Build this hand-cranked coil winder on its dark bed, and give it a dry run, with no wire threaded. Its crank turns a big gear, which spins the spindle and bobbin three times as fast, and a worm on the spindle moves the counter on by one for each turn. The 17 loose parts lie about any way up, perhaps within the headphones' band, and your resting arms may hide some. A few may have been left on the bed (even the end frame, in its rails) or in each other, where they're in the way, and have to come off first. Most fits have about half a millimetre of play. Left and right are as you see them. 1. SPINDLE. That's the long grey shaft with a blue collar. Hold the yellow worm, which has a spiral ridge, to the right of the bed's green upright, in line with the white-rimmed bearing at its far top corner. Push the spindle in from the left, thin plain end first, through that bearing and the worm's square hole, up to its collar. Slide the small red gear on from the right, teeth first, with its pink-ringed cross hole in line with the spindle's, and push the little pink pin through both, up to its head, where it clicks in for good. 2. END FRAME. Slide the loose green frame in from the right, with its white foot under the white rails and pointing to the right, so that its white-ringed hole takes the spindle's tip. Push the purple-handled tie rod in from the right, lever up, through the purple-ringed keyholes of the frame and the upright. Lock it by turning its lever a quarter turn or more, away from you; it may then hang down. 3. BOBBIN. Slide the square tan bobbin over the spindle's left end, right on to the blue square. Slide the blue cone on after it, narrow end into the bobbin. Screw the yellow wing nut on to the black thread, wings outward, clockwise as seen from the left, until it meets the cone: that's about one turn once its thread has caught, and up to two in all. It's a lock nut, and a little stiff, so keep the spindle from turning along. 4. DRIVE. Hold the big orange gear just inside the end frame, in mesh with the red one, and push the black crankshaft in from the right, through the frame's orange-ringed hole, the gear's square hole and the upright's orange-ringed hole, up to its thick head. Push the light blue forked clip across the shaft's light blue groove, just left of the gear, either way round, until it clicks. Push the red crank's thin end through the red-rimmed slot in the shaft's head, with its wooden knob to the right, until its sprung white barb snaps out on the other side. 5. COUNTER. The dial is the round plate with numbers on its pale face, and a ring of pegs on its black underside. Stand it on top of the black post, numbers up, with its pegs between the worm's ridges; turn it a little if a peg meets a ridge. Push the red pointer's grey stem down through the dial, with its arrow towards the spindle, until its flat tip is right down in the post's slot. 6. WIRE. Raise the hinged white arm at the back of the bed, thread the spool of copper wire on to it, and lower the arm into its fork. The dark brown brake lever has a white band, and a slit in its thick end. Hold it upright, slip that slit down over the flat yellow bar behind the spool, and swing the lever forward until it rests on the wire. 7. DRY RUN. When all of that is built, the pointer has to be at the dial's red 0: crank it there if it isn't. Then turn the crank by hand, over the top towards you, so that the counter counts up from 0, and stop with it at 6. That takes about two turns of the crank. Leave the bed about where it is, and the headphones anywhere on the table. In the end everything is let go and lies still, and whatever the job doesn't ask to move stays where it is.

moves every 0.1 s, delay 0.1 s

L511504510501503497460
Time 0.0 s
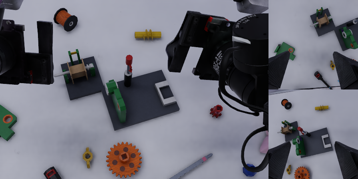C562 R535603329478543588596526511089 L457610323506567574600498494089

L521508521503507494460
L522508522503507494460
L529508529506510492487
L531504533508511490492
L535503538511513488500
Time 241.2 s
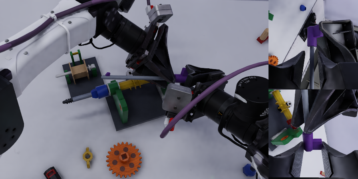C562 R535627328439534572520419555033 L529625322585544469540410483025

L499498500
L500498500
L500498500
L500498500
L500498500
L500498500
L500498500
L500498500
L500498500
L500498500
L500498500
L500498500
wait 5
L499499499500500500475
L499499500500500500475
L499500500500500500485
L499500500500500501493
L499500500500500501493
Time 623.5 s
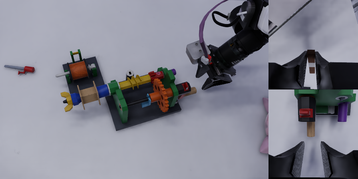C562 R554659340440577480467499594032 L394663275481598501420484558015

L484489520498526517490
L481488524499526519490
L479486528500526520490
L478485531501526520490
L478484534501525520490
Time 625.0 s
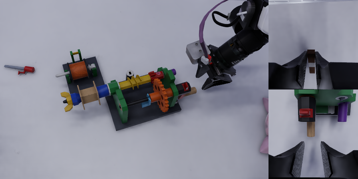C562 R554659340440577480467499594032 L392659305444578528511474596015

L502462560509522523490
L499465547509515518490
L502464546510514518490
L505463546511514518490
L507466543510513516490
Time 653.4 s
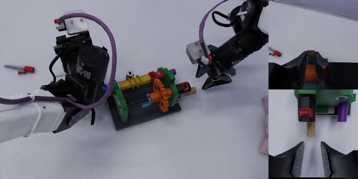C562 R554659340440577480467499594032 L471639357466517592593497535015

L505504490493503500500
L504502492494503501500
L503501494495503501500
L503500495496503501500
L503500496496503501500
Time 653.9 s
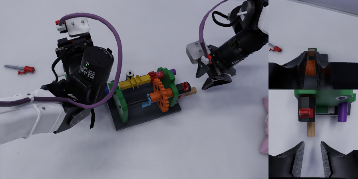C562 R554659340440577480467499594032 L472640355466521592593497536015

L502499497497503501500
L502499497497502501500
L501499498
hold
L500498500
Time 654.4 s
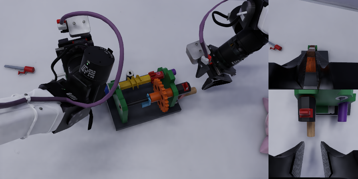C562 R554659340440577480467499594032 L472641354468524592594500533015

L500497501
L499497501
L499496502
L499496502
L499496502
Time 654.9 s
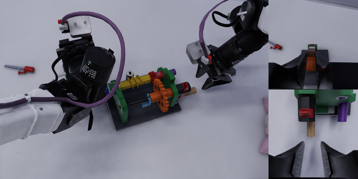C562 R554659340440577480467499594032 L473641353468525591595501533015

L499497502
L500497502
L500497502
L500497502
L500497502
L500497502
L500497502
L500497502
L500497501
L501497501
L503502495498500498500
L505507489493500496500
L506513485489500495500
L507519480486500495500
L506520480487501496500
L507523479486503497500
L507525479486503497500
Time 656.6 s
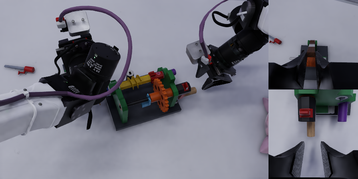C562 R554659340440577480467499594032 L473642352467533588593498536015

L506526481486503498500
L506524482488503498500
L505524483488504499500
L505525484488504499500
L505525485488504499500
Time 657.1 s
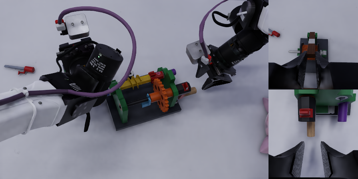C562 R554659340440577480467499594032 L474646349468540586593497536015

L505525485488503499500
L505526486488503499500
L504524487489503499500
L503522489490503500500
L503520490492502500500
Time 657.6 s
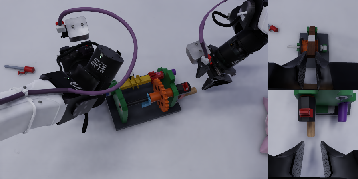C562 R554659340440577480467499594032 L475648347470546584594497535015

L503518491493502501500
L503517492493502501500
L502516492494502501500
L502515493494502501500
L501513494495501501500
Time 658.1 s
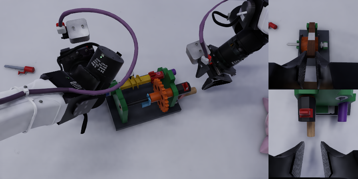C562 R554659340440577480467499594032 L475650346471549582594498534015

L501509496497501501500
L500505497
hold
hold
hold
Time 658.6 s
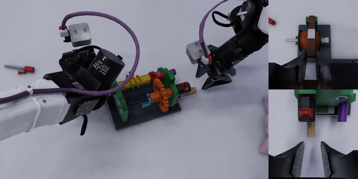C562 R554659340440577480467499594032 L475653345472552580594500533015

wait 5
L500498500
L500498500
L499498500
L499498500
L500498500
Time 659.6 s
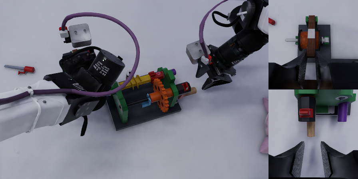C562 R554659340440577480467499594032 L476654345472552581594500533015

L500498500
L500498501
L500498501
L500498500500500500514
L500498500500500500512
L499498501500500500510
L496497503
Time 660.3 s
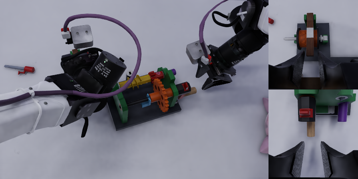C562 R554659340440577480467499594032 L477654344473553581595500532027

L495497503
L496497503
L497497502
L498497502
L498497502
L498497502
L498497502
L499497502
L500497502
L501497502
